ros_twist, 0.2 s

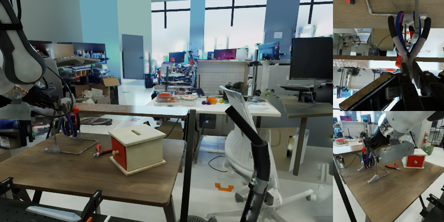R 643 223 174, 82 -7 -56, 3 100 -7, 13. Camera -56 -398 373, 94 25 -25, 26 -97 0

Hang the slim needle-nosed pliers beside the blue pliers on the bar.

twist: {linear: {x: -0.001, y: 0.003, z: -0.006}, angular: {x: 0.00, y: 0.00, z: 0.00}}
gripper: {position: 0.000}
